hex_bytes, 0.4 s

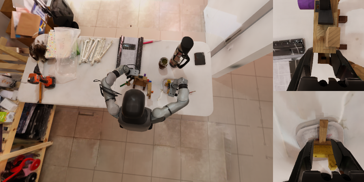R 294 976 232, 0 100 -3, -94 1 33, 34. L -24 959 338, 50 86 -10, -23 2 -97, 32. Camera 1044, -1 98 21, 100 1 0

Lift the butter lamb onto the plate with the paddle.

8027FC7F7800800800952800800800800800800CAB
